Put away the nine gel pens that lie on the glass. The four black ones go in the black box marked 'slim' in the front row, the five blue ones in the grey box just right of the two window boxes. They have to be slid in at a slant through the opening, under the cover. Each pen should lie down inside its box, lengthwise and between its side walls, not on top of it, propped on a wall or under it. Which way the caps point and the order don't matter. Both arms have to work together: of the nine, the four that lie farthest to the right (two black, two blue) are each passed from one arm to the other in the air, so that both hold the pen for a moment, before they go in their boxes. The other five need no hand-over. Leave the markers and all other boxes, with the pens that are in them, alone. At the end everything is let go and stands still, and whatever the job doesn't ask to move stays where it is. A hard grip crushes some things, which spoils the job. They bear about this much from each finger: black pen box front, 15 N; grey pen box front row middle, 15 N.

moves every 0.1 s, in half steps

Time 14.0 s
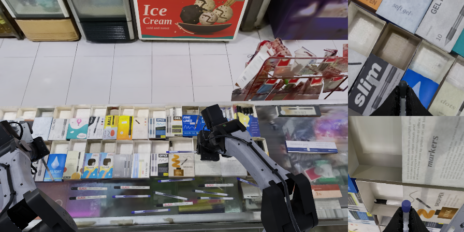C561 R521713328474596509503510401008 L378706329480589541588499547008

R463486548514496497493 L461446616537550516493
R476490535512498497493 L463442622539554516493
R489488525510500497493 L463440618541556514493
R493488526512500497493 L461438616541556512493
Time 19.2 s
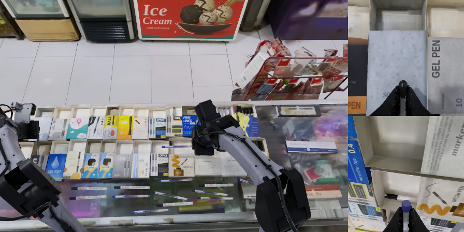C561 R518712332476596513505514401008 L365718354500588547600499503008

R498498506 L503544450470500502493
R498498504 L505540452472500500493
R498500504 L506534462478500499520
L506528470482500499520
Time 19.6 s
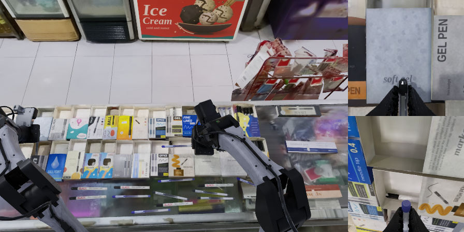C561 R518712333476596513505515401008 L365721350498592540600501502019

L497506488492500502515
L486480503500500506500
L493470522501498510500
L502472532499496510500
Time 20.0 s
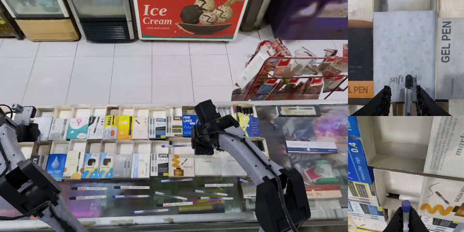C561 R518712333476596514505515401008 L363718351495591540600504502026

L510484531498496508500
L516502531494494506500
L513516523492492506500
L505520514492490506500
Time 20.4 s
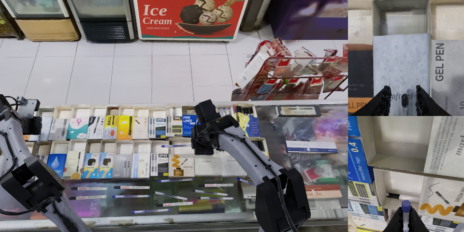C561 R518712333476596514505515401008 L365717357492591540600509501026

L499516510492490506500
L495510510496490506500
L498508506496490504500
L500514500494492502500
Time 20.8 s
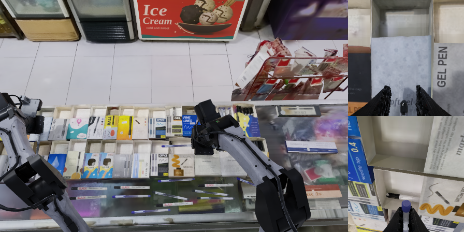C561 R518712333476596514505515401008 L365718358489592538599511503026

L500516500496492500500
L500516498496494500500
L502512500496494500500
L502508500496494500500
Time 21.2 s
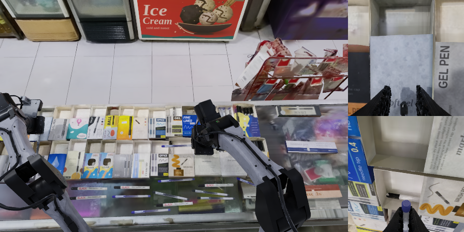C561 R518712333476596514505515401008 L365719358489592537599511503026

L502508500496494500500
L502506500498494500500
L504504500
L504504500
L504504498
L504504498
L504504500
L504504500
L504504498
L504504500
L504504500
L504504498
L504504500
L504504500
L504504500
L504504498
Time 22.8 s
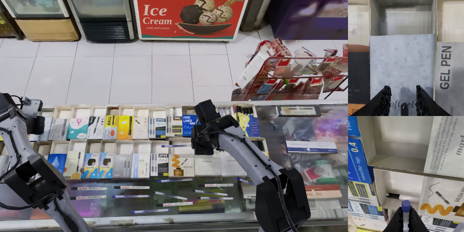C561 R518712333476596514505515401008 L365720358488592536599511503026

L504504500
L504504498
L502504498
L502504498
L502504498
L502504498
L502504498
L502500508502498500500
L503496514506498498500
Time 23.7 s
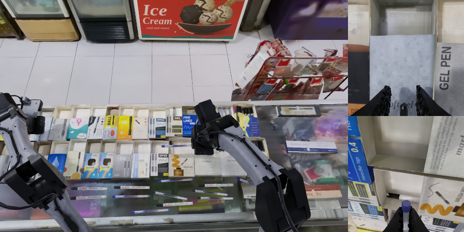C561 R518712333476596514505515401008 L365720358488592536599511504026

L501494520510498499500
L501492526514498499500
L501492524512500499500
L503494520510500499500
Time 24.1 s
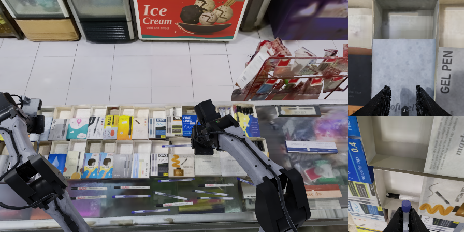C561 R518712333476596514505515401008 L364720359487592538599511506026

L505498510506500498500
L506502506502500498500
L506504502500500498500
L506502502
L506502502
L506502502
L506502502
L506502502
L506502502
L504502502
L504502502
L504502500
L504502502
L504502502
L504502500
L504502500
L504502500
L504502502
L504502500
L504502500
L504502502
L504502502
L504502500
L504502500
L504502502
L504502500
L504502502
L504502500
L504502500500500500480
L504502500500500500480
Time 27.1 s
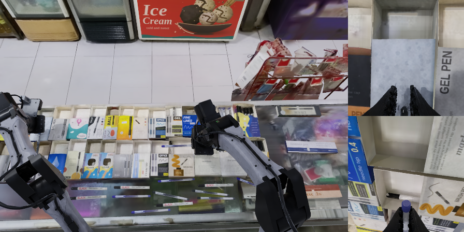C561 R518712333476596514505515401008 L365720359488592537599511506010

L504502502500500500491
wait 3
L503504488494500500500
L503510474486500499500
L504514460478500501500
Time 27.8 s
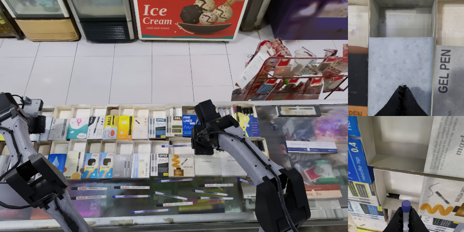C561 R518712333476596514505515401008 L365721358488593536599511505003

L505518446472500502500
L503518442468500504500
L503516438466502504500
L504514434464502504500
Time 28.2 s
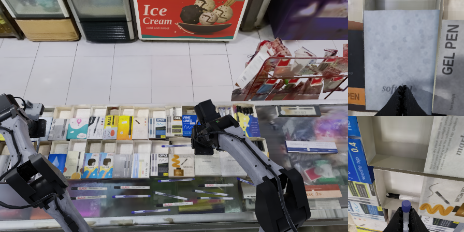C561 R518712333476596514505515401008 L365723352486596525599513506003

L504514434464504504500
L502510434466504504500
L501506438466506504500
L501504448472506504500
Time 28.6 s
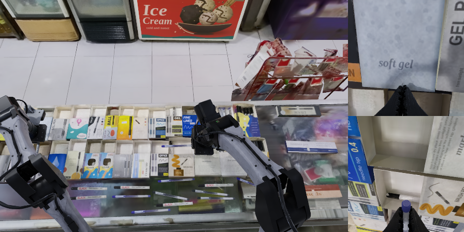C561 R518712333476596514505515401008 L366724345485598512599515504003

L499496454476504505500
L496490458478504507500
L492478458477504509500
L488468459477504511500
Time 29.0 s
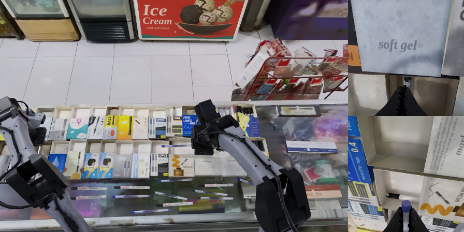C561 R518712333476596514505515401008 L365724341482598504598518503003

L490466467481504509500
L493474476486506507500
L499490478488506501500
L503496480488506499500
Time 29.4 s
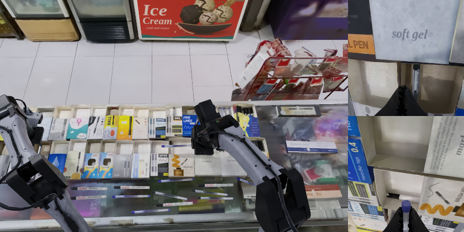C561 R518712333476596514505515401008 L364721340479598502598521503003

L503496482490504499500
L501496484490504499500
L501494484492504502500
L501496486492504502500
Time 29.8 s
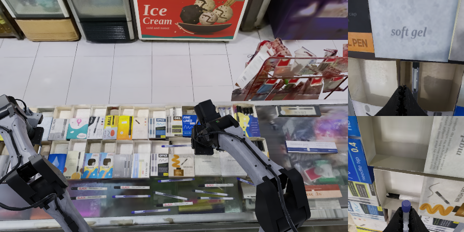C561 R518712333476596514505515401008 L364720339479598501598521503003

L501498486492504502500
L501498486492504500500
L501498486492504500500
L501496486492504500500
L501496486492504500500
L501498486492504500500
L501498486492504500500
L501498486492504500500
L501498486492504500500
L501498486492504500500
L501496488492504500500
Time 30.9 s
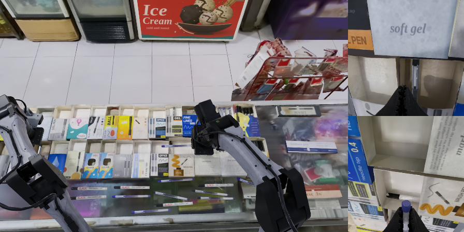C561 R518712333476596514505515401008 L364720339479598500598521501003

L501498490494504500500
L500502494
L500504494
L500504494
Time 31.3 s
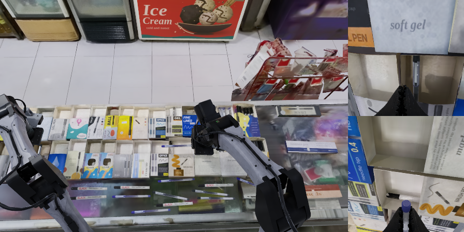C561 R518712333476596514505515401008 L364719338479598499598521500003

L500504496
L500504496
L524490495
L550474495
L576464494500492500540
L584438503506486504540
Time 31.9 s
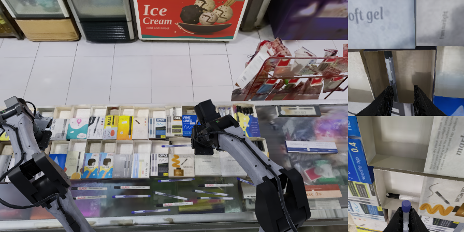C561 R518712333476596514505515401008 L373723336483598492599517497032

L580416508514478509522
L550426509515478511500
L552444499512470507500
L562462494510462505500
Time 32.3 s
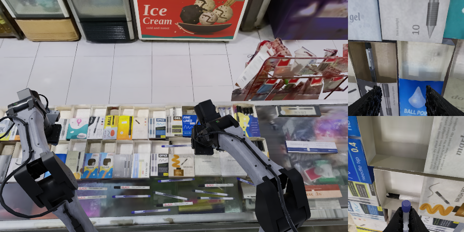C561 R518712333476596514505515401008 L383715338481598494598519505044

L569468490508460502500
L581464493508456502500
L582456495510452505500
L571460488508456502500
